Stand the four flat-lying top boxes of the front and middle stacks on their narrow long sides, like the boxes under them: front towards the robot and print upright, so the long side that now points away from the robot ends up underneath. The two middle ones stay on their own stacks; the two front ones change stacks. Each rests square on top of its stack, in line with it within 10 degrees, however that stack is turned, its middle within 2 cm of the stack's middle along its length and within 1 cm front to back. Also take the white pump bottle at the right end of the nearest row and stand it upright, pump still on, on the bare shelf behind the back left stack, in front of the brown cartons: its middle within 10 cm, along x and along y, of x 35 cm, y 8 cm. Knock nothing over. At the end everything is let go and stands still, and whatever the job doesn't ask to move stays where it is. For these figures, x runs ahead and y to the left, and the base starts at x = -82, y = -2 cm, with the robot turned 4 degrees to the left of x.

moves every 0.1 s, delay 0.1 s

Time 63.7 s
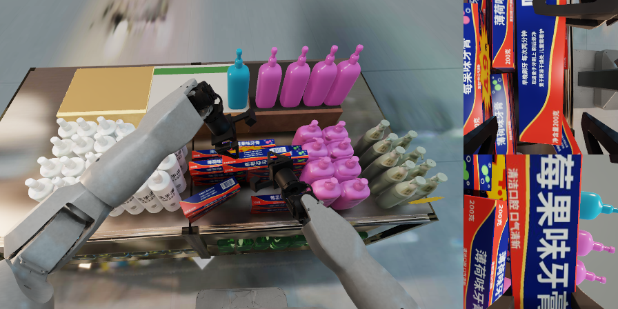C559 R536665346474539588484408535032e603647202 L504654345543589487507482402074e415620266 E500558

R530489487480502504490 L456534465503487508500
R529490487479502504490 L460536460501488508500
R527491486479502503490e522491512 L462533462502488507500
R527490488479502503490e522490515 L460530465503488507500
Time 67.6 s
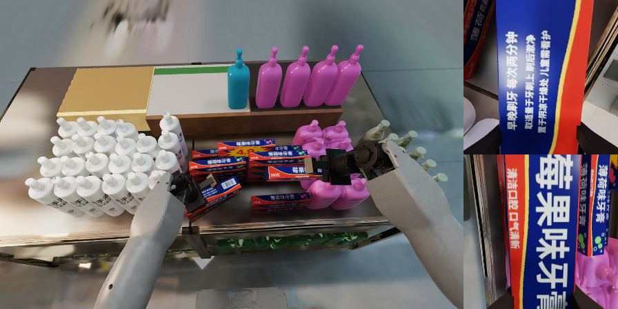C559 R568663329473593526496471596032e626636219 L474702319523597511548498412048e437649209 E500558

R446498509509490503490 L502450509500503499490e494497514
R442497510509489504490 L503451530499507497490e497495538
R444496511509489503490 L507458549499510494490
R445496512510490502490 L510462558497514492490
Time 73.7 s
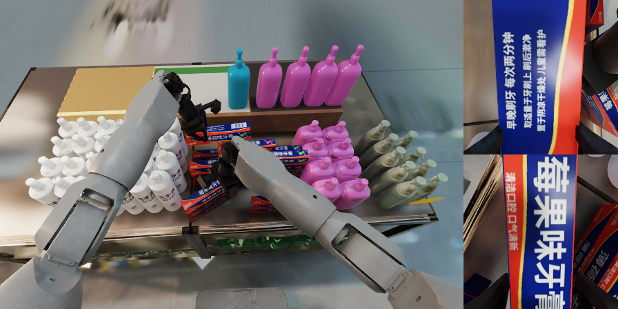C559 R492702335477597488445498583059e574639259 L480666366542589481502479402047e428622272 E500558

R503501498
R503501498
R505492499
R507483501
R510468503504501500507e523494505
R515459506509503500507e533494503
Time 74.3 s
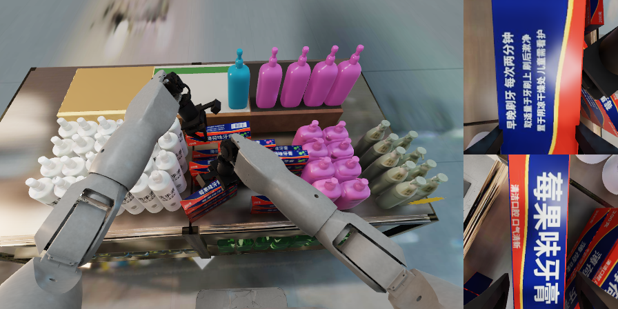C559 R491694335475596490445495584062e578639259 L480666366542589481502479402047e428622272 E500558

R518459506517505501500
R514466503523506503500
R512473496524506503500
R511478491522506503500
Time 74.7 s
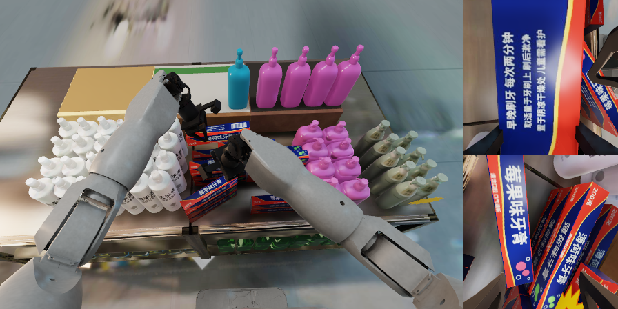C559 R494677340470594519453469582065e588639256 L480666366542589481502479402047e428622272 E500558

R511478494523507503500
R512477497524507503500
R513480500523506503500
R514484502522506503500
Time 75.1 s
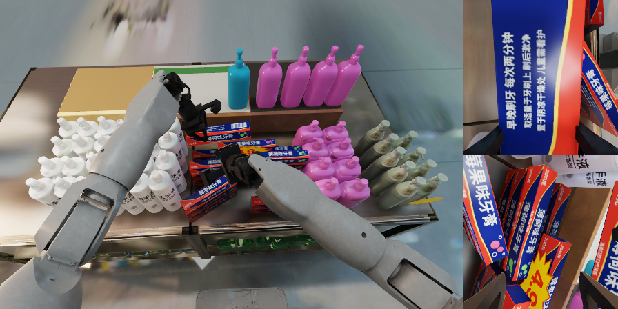C559 R497663341467575558465433566065e598642243 L481666366542589481502479402047e428622272 E500558

R517487507523507503500
R518490509523507503500
R519493510522507503500
R519494512522507503500
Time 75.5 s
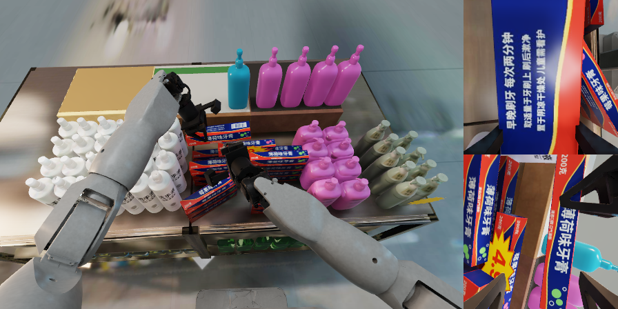C559 R501655346468546583477411540065e602644234 L481666366542589481502479402047e428622272 E500558

R518496512519506502500
R516500509514506501500
R508503503506503500500
R504506500
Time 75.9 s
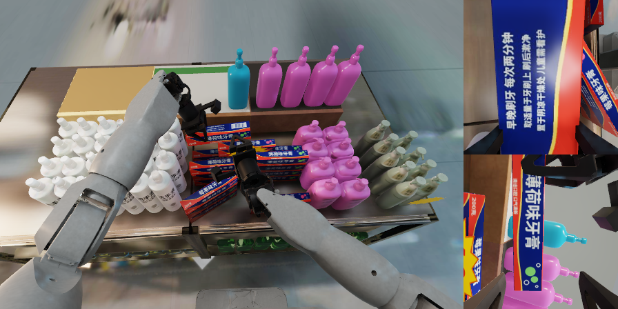C559 R507652350474524594483403520065e603645228 L481666366542589481502479402047e428622272 E500558

R501506499
R501504499
R501504499
R501504499
R501504500
R501504500
R501504499
R501504499
R501504499
R501504499
R501504500
R501503500
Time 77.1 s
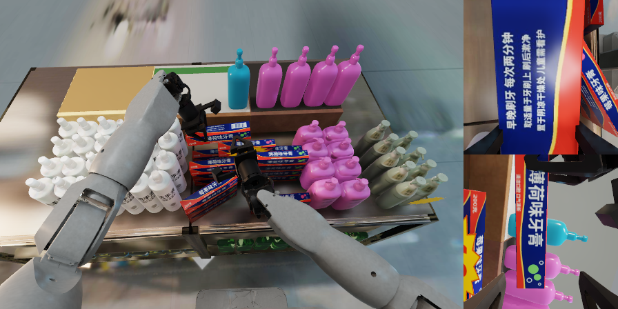C559 R507653350474525593483404521065e603645228 L481666366542589481502479402047e428622272 E500558

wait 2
R499506508
R498510517499500500500
R495511528499499502500 Le488490504
R493510535 Le485488505
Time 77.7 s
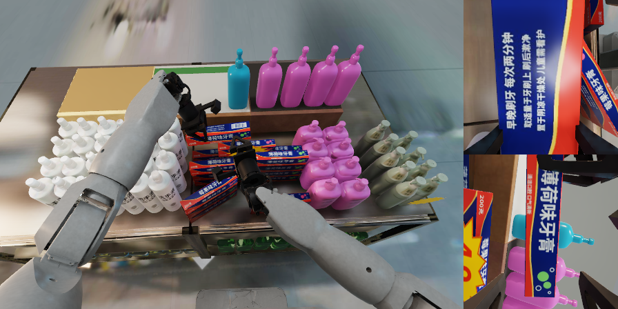C559 R506657355473526593482404522065e600646231 L482666366543588480501478402047e428621273 E500558

R493508534 L494497503
R492505530 L491496506
R492502522 L497497503
R493500519 Le488488504
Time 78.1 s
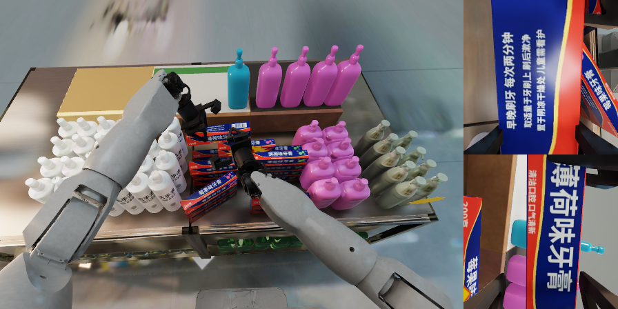C559 R503661367472526593483404522065e594646237 L480665366542589481501478402047e424619274 E500558

R497499511500500501460 Le488488504
R499498504500500501460 L494497503
R500497501500500500466 L492496506
R500497500500500500482 L495499503
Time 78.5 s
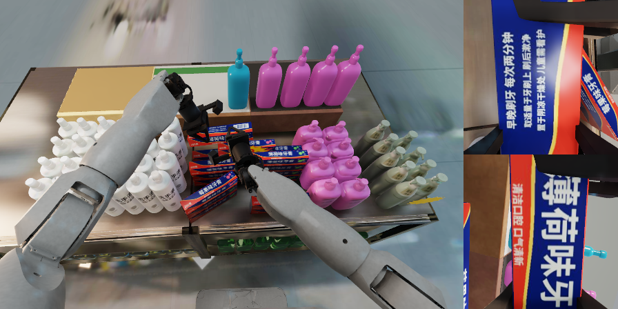C559 R502661370472526592483404522034e591645240 L482665365543588480500478402047e422617274 E500558

R500498500500500500483 L496499503
R500498500500500500484 L496499503
R501498500500500500485 L495499503
R501498500500500500485 L495499503
L495499503501499501529
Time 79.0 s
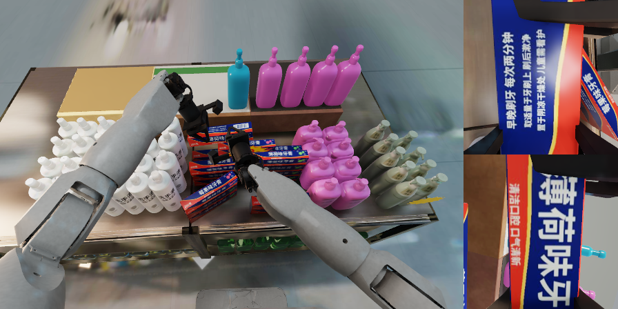C559 R502661370472526592483404522032e591645240 L482665365543588480500478402047e422617274 E500558

L496499503501499501529
R500498500 L497499502500499501521
R499495501
R500494502 L501503498
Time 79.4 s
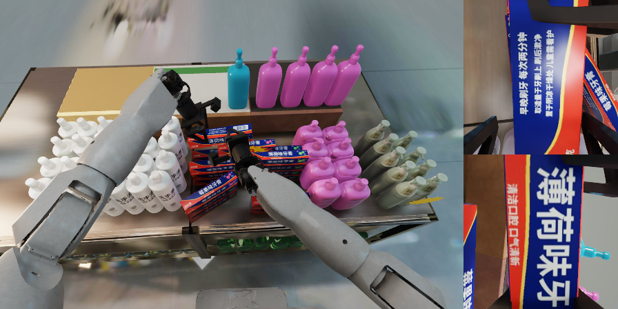C559 R502663369472528592483404524032e591645239 L481664367543588482501479402074e421616275 E500558

R500494502 L501504498
R500494502 L501504498
R501494502 L496492500
R501495501 L490481502
R510499495498501501490 L480473495503494499490
R519502489495501502490 L469471487506487498490e450491472
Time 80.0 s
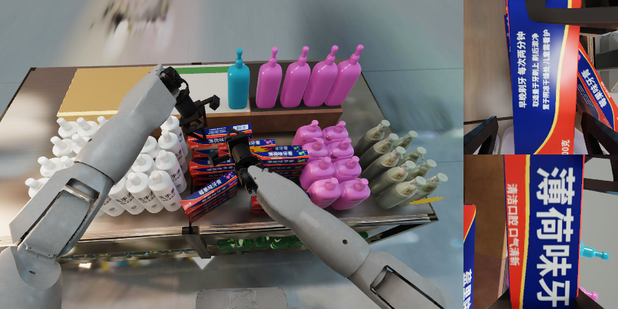C559 R502662369472528592484404524032e593645238 L479657368544588484504480402070e417615272 E500558

R534508480491501502490 L464488470506481497495e439500449
R544514474488501502490 L460506457506476498500e443512430
R547516470487501502490 L463512447506474496500e453522414
R547515470487501502490 L465512443508471495500e463528402
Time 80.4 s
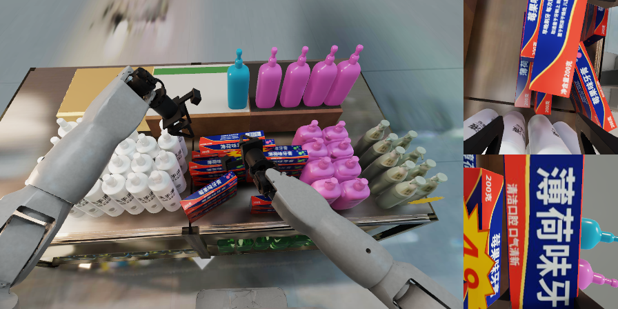C559 R515665362472539588487408537032e602644232 L468652362549587501523488404064e404615261 E500558

R544514470487500502490 L465510436510467494500e471533388
R544512471487500502490 L457509430511462494500e479537371
R545513471487500502490 L449509421513457493500e490541352
R545513470488500502490 L441509413514452493500e505545333
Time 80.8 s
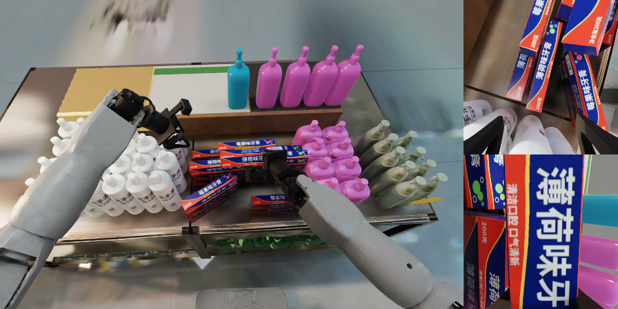C559 R535672349471556578491417556032e618640221 L465653353553583516540493409064e399622243 E500558

R544515469487501502490 L433508405515447492500e523548315
R544515469486501502490 L425507396517441491500e543550298
R538517473485500501490 L418507387518436491500e566549283
R534519476484500501490 L408507377519430490500e589545269
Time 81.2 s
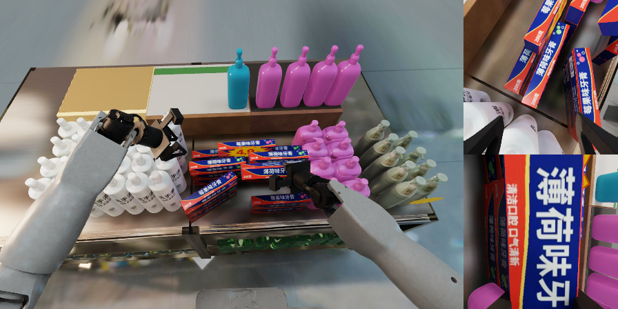C559 R552678338470569566494430571032e628635214 L463654347554579530553496415064e401629228 E500558

R519518487486500500490 L400511377519427490500e606540268
R507516495488500500490 L393516377519423490500e622534269
R499507500493500500490e501499511 L395522389516428492500e614528291
R495499501e503498508 L398528400513433494500e604521312
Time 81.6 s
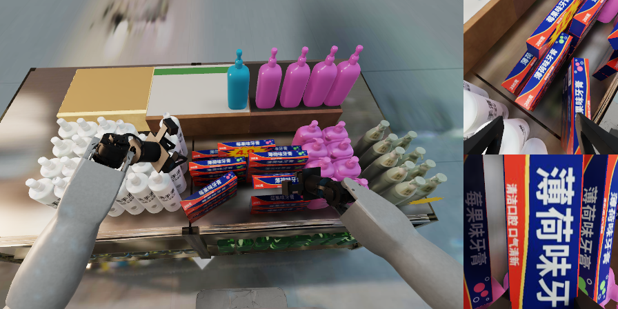C557 R555682339470579553494443582032e630629218 L460650345553571546566498425064e408634216 E500558

R499495503 L401528406510438495500e592513330
R502497501 L407525413508445497500e580506350
R502497501 L415522421505452498500e569500370
R501497501 L425520429503459499500e558497390
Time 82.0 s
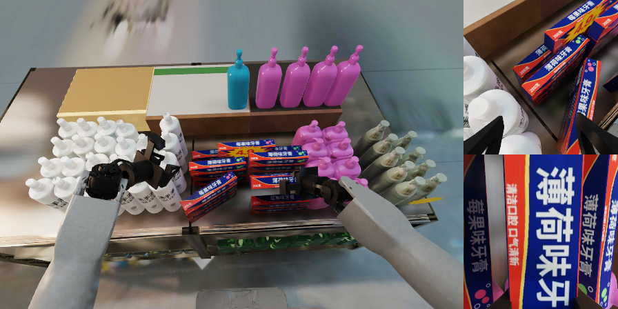C557 R554682339470579553494443582032e630629219 L452653337544566560581499442064e419639199 E500558

R501497501 L438517439502467500500e547494411
R501497501 L453514450500475501500e536493432
R501498501 L470511463499484501500e525494453
L488507478499493500500e513496475
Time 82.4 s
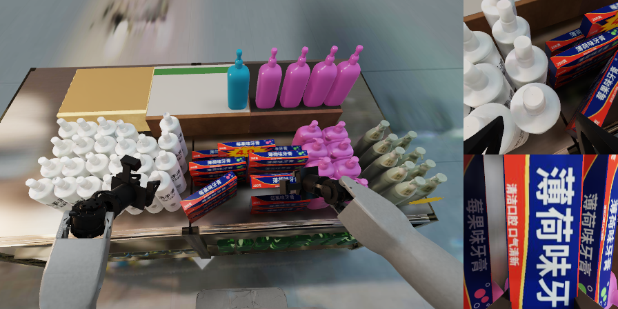C557 R554682339470579553494443582032e630629219 L437656325525565572594500467064e429639180 E500558

L502503492
L503498499
L501499499
hold
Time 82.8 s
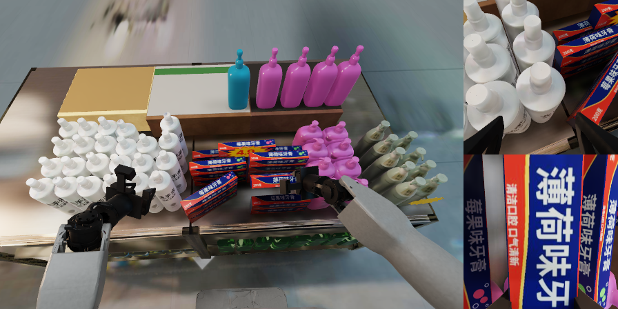C557 R555682339470579553494443582032e630629220 L435657321523565573596500470064e433638175 E500558

hold
L502500499
L502500499
hold
hold
R500498500
R499498500
R499498500
R500498500
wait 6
R499503494495500500490 L503505508
R499508489489500500490 L505512515
R498513483482500499490 L507518524
R499517481478500499490 L506518529
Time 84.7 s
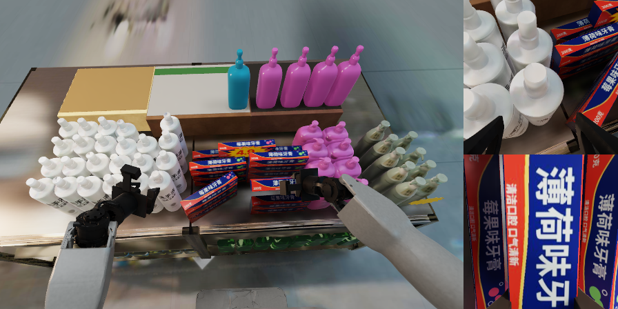C557 R555685336471585543494453588032e630629221 L437662324523565572595500470064e433639177 E500558

R499517483477500499490 L506516527
R500517487477500499490 L505514524
R500517495479500499490 L503510519
R501518503481501499490 L504508516
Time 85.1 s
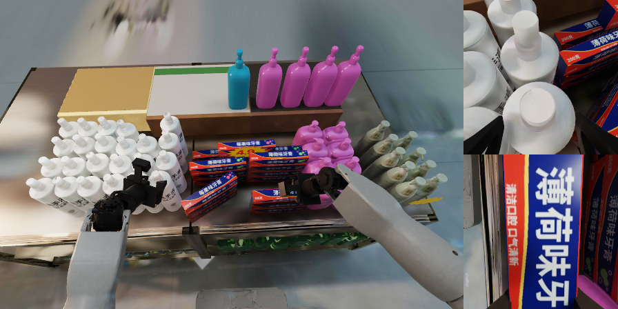C557 R556694327474596508492490599032e627629230 L440670334523565572595500470064e435642186 E500558

R501513506489501500490 L502503509500500500460
R498508505497500501490 L500498504500500500460
R497507500 L499497501500500500460
R498508496 L499497501500500500480
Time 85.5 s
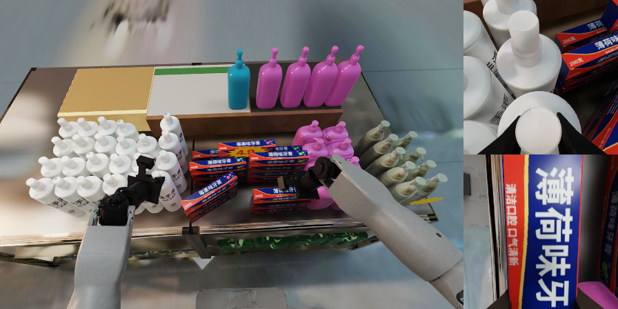C557 R558698330475597501494498600032e624630236 L440672336523565572595500470030e436643188 E500558

R497505495499500500529 L499497501500500500480
R497503496499500500529 L500497501500500500480
R497503496499499500521 L500497501
R498503496 L500497501
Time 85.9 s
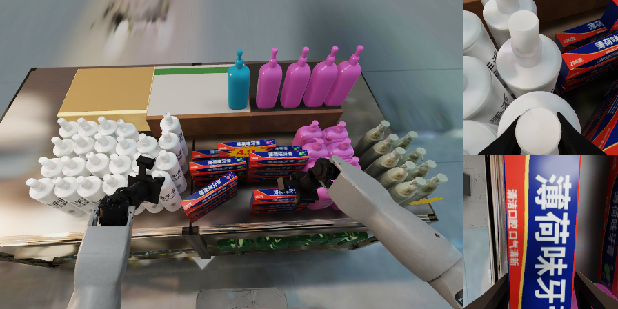C557 R557699330474597501494498600059e624630236 L440672336523565572595500470030e436643188 E500558

R498502496 L500497501
R498502496 L500497501
R498503496 L500497501
R499503496 L501493503502500500490
R499503496 L502489505
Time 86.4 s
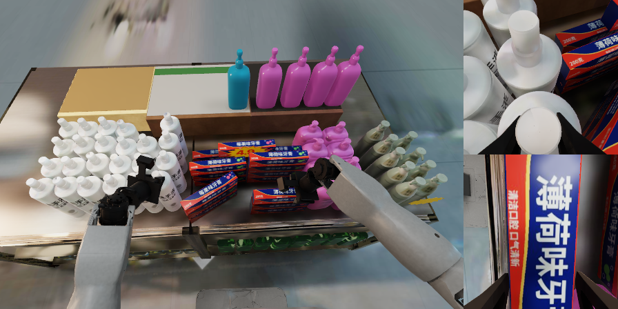C557 R557699330474597501493498600059e624630236 L440672336523565572595500470030e436643188 E500558

R501494496 L502482508504500499490
R503486496 L503475511506500499490
R506472494501500500500 L504458512507501499490
R513463494502501499500 L505441512507501499490
